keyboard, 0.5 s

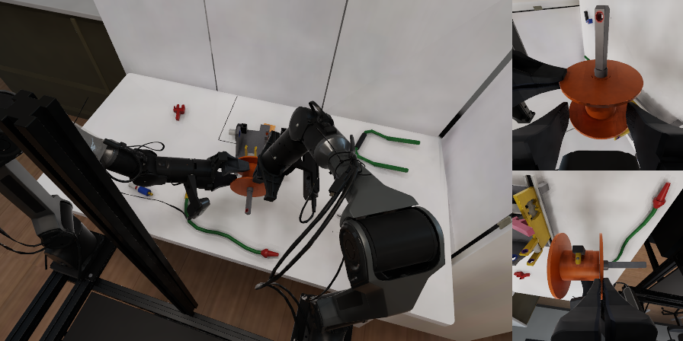R 6 600 399, -41 90 11, -8 8 -99, 3. L -42 630 431, 90 39 21, -42 90 12, 69. Camera 799, 0 82 57, 100 0 0

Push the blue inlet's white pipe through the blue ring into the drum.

R> x3 L> a14 r6 s3 x1
